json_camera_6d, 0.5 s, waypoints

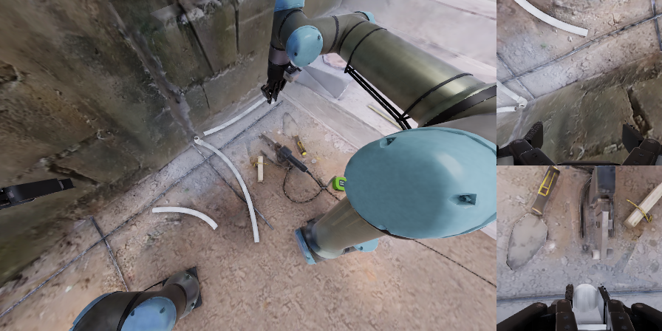R 109 -306 641, 0 40 92, -77 58 -25, 29. L -454 55 316, -16 -9 98, -95 29 -12, 87. Camera 753, 0 -39 -92
{"right": {"position": [0.109, -0.306, 0.641], "rotation": [0.633, 0.711, -0.307, -0.775, 0.581, -0.250], "gripper": 0.029}, "left": {"position": [-0.454, 0.055, 0.316], "rotation": [0.273, 0.952, 0.135, -0.949, 0.290, -0.122], "gripper": 0.087}}

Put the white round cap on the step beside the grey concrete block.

{"right": {"position": [0.331, -0.360, 0.647], "rotation": [0.252, 0.888, -0.384, -0.968, 0.231, -0.101], "gripper": 0.000}, "left": {"position": [-0.454, 0.055, 0.316], "rotation": [0.273, 0.952, 0.135, -0.949, 0.290, -0.122], "gripper": 0.087}}
